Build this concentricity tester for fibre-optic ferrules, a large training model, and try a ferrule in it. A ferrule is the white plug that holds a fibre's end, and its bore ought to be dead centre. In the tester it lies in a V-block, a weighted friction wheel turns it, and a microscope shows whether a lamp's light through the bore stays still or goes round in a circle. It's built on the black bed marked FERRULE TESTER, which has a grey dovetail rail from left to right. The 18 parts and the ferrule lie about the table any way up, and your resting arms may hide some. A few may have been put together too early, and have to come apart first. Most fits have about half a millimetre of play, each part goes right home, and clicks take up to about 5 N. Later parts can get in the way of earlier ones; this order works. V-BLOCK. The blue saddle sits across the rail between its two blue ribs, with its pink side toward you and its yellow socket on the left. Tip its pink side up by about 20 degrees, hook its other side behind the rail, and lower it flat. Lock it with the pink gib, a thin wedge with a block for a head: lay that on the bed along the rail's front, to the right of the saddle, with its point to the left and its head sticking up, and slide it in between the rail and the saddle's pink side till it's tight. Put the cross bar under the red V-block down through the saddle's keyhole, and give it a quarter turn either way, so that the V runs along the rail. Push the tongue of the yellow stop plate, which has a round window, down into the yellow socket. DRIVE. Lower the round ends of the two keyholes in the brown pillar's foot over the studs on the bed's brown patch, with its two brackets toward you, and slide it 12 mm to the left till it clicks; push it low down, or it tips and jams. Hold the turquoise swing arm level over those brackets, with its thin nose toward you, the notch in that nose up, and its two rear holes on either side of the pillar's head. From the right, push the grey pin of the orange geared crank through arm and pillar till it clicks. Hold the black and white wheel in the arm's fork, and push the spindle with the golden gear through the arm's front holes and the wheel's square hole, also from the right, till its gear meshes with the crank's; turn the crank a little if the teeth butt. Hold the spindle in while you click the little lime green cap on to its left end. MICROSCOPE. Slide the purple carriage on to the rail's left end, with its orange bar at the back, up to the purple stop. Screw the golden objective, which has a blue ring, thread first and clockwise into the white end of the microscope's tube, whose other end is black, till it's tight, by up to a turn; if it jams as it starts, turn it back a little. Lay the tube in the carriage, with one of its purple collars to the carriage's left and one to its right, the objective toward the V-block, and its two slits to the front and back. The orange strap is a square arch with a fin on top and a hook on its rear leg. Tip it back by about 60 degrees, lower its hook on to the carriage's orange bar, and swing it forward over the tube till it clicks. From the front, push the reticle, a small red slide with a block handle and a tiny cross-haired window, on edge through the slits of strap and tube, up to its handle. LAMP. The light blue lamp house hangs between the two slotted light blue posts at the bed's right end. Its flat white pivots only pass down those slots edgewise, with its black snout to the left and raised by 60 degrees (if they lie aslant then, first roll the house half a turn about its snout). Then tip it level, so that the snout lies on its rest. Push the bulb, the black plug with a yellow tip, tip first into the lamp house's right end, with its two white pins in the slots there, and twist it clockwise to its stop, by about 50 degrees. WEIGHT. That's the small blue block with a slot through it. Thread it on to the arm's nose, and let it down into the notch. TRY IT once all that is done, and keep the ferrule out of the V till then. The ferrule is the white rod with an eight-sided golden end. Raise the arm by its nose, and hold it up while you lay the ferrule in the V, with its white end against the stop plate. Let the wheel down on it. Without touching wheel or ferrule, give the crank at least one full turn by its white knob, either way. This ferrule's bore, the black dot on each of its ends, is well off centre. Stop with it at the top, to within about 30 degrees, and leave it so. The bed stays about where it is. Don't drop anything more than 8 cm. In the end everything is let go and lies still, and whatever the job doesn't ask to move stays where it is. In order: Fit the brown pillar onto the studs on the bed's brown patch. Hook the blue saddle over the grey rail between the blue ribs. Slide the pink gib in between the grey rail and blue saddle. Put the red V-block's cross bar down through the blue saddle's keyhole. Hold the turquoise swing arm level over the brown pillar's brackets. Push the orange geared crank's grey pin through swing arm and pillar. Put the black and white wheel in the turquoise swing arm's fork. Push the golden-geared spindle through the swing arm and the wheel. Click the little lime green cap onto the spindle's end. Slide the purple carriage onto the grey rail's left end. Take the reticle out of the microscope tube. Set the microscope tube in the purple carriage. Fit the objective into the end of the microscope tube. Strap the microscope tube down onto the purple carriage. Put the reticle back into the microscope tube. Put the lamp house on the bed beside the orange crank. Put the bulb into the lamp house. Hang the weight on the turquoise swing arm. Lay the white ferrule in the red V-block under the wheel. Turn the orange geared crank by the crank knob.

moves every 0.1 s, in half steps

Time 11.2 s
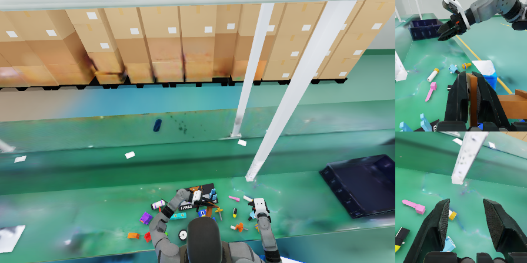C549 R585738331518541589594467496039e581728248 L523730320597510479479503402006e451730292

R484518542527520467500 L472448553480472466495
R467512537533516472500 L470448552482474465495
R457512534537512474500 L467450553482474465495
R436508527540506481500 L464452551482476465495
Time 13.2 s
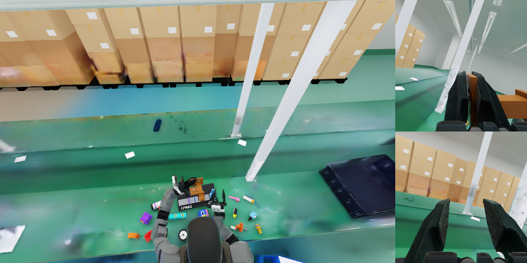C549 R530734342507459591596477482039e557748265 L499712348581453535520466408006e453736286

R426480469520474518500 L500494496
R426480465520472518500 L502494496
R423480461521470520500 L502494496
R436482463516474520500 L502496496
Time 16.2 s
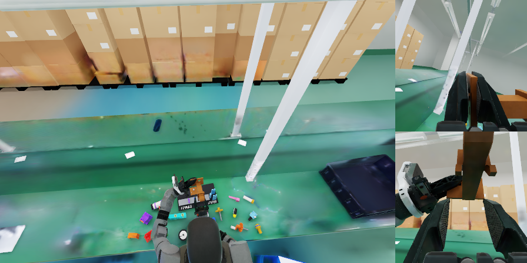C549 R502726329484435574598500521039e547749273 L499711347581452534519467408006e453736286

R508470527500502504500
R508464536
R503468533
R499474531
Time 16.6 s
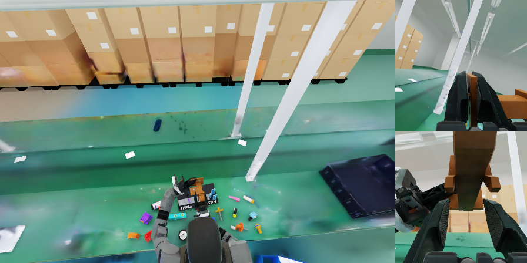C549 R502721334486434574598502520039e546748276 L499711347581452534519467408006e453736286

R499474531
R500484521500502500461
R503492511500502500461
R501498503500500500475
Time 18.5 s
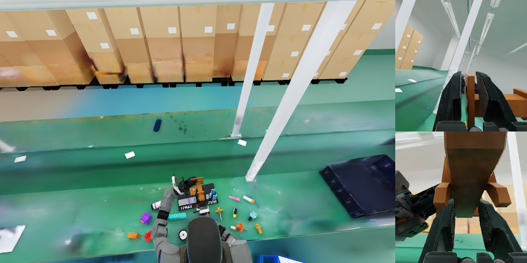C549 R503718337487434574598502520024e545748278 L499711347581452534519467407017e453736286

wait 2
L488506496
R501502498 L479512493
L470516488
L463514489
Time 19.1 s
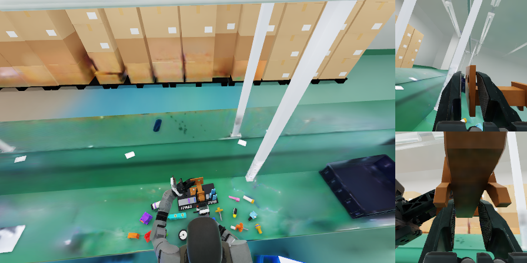C549 R503718337487434574598503520024e545748278 L496714346581453534519467408017e451737284

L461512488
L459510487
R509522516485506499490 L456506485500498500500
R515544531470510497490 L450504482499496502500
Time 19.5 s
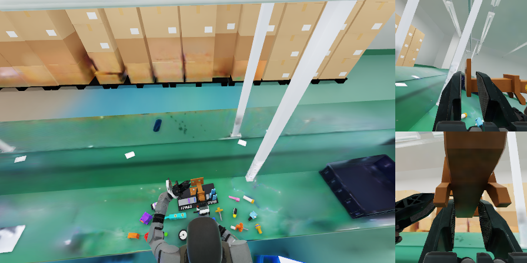C549 R503720338487438577598503518024e545748277 L489717344581454535521466408017e448737281

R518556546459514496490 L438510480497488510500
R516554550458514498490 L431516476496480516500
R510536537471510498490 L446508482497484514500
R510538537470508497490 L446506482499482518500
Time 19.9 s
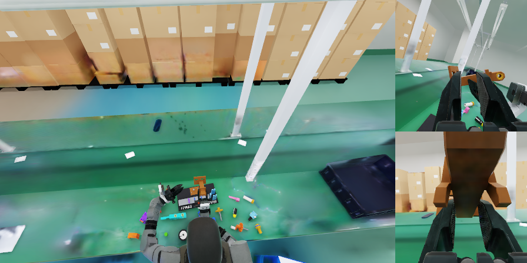C549 R506729345493456589599504510024e545748275 L479721340582463544532466412017e442735273

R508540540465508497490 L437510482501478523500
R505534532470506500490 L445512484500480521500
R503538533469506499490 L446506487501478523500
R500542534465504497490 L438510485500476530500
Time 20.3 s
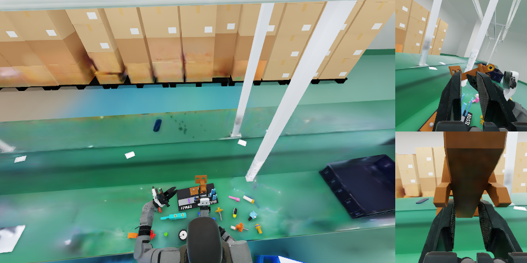C549 R507736351496474596600504505024e543748275 L469724337580475555547469417017e438733266

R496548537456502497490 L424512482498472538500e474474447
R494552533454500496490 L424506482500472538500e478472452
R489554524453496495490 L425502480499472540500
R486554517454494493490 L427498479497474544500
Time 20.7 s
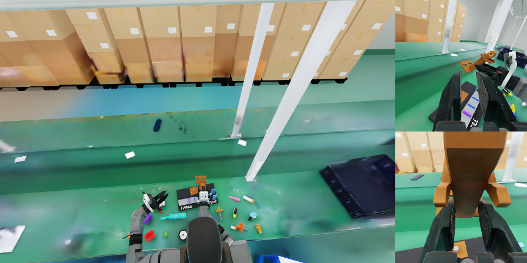C549 R507745356497501600600503503024e541748277 L457728333574495568565479427017e433727257

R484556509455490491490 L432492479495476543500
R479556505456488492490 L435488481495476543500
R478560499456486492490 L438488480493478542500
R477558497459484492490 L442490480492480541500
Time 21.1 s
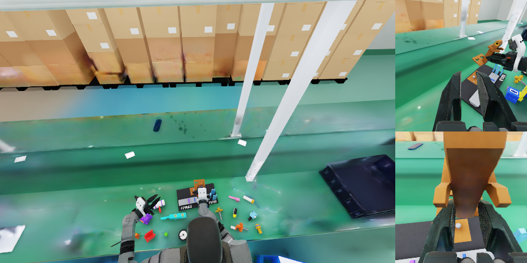C549 R504755357491527596600499509024e540747279 L446729329563516576577492437017e430719250

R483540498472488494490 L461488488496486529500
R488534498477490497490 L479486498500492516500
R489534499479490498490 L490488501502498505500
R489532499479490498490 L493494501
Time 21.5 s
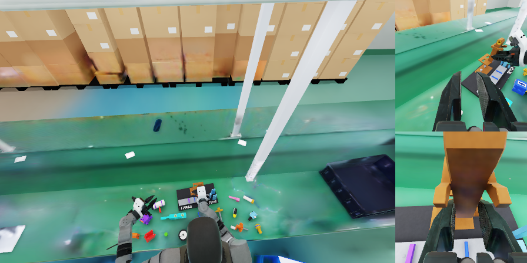C549 R503762356487541590599498515024e539746281 L443728328558522578580499440017e430716248

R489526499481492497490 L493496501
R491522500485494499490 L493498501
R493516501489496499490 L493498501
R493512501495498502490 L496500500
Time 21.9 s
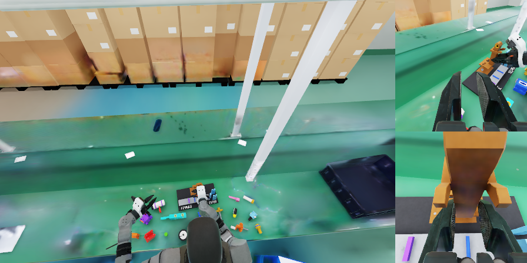C549 R502766356485549586598498518024e539746283 L442727328558523578581499441017e430715248

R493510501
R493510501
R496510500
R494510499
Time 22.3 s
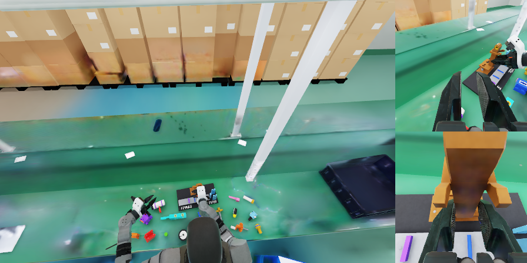C549 R502768356485550585598500517024e539746282 L442727328558523578581499441017e429715248

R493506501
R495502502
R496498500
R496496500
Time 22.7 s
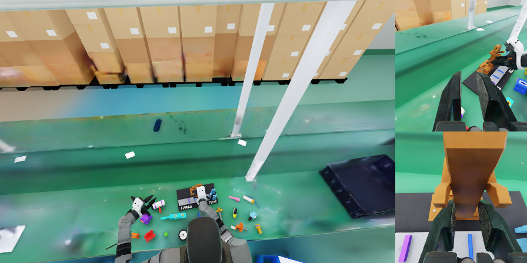C549 R502769356485550585598500517024e539746282 L442727328558523578581499441017e429715248

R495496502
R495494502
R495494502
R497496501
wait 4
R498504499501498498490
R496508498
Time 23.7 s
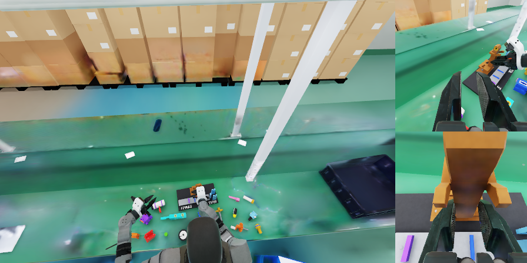C549 R501769356484549586598500519024e539746282 L442727328558523578581499441017e429715248

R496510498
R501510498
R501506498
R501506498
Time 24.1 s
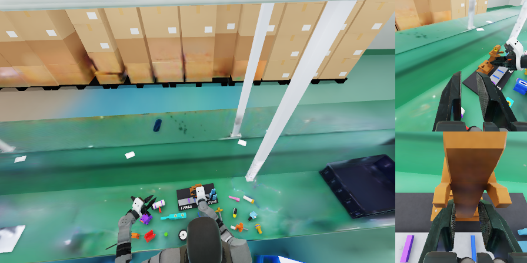C549 R501769356484549586598499519024e539746282 L442727328558523578581499441017e429715248

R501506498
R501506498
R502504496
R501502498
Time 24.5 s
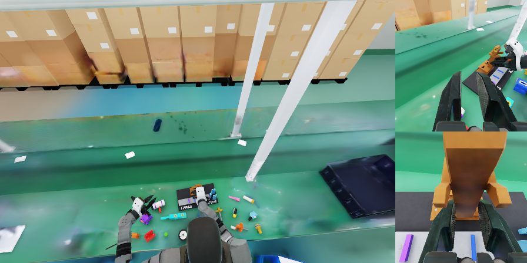C549 R501770356484549586598499519024e539746282 L442727328558523578581499441017e429715248

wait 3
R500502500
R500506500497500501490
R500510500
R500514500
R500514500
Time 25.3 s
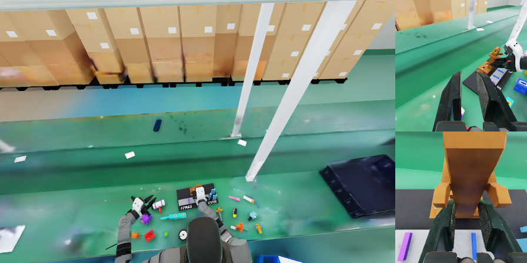C549 R501772355484550585598500519024e538746282 L442727328558523578581499441017e429715248

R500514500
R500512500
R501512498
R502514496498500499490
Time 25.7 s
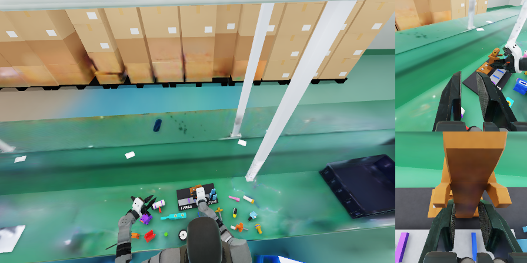C549 R501773356484550585598500519024e538746282 L442727328558523578581499441017e429715248

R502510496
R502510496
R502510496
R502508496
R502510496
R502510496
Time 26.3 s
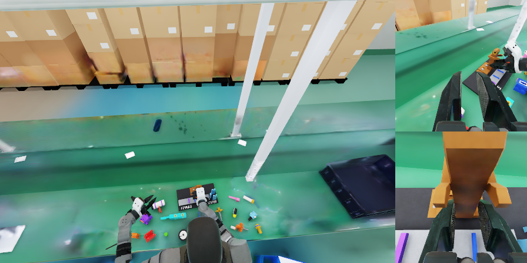C549 R501773356484550585598500519024e538746282 L442727328558523578581499441017e429715248

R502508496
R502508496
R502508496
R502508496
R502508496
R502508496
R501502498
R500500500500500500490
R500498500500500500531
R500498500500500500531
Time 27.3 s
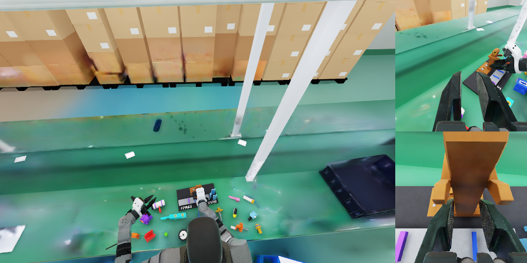C549 R501774355484551584598499519038e538746282 L442727328558523578581499441017e429715248

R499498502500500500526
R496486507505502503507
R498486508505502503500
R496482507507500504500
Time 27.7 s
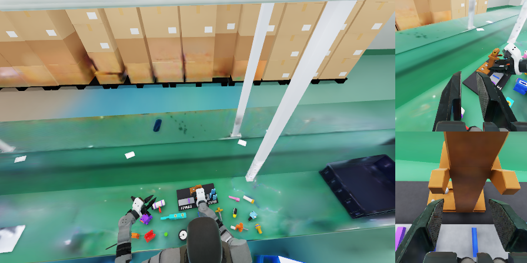C549 R501775355484552584598499519054e538746282 L442727328558523578581499441017e429715248

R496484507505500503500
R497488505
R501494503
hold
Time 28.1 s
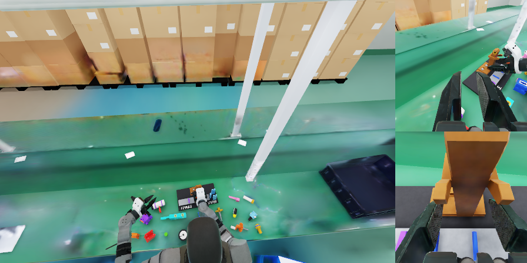C549 R501774355483550585598500519054e538746282 L442727328558523578581499441017e429715248

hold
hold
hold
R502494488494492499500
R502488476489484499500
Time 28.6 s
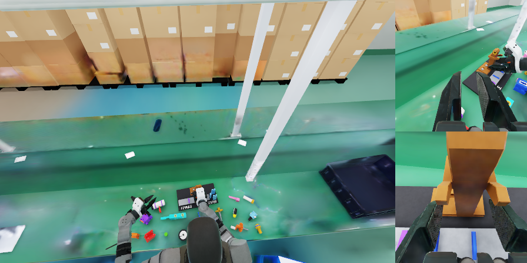C549 R501772355482551584598499521054e539746282 L442727328558523578581499441017e429715248

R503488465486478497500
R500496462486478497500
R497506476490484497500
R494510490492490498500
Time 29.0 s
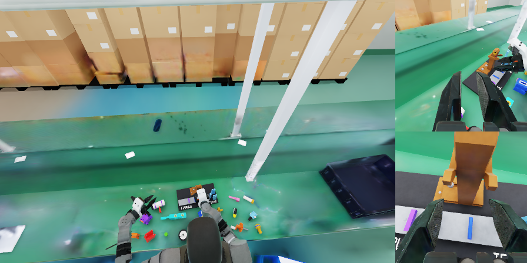C549 R501771350475556579595499532054e543746281 L442727328558523578581499441017e429715248

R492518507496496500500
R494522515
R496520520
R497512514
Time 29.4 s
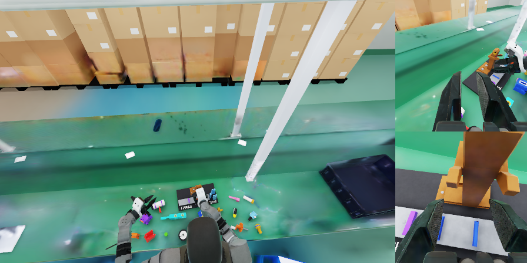C549 R500774352473558577594500534054e542746283 L442727328558523578581499441017e429715248

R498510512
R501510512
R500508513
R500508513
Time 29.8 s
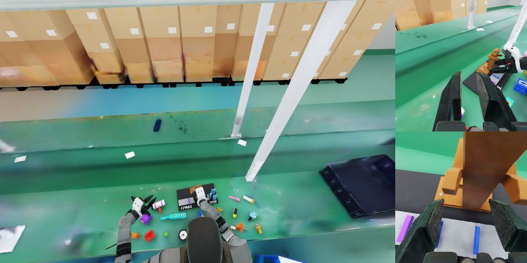C549 R499776354473558577594500534054e541745285 L442727328558523578581499441017e429715248

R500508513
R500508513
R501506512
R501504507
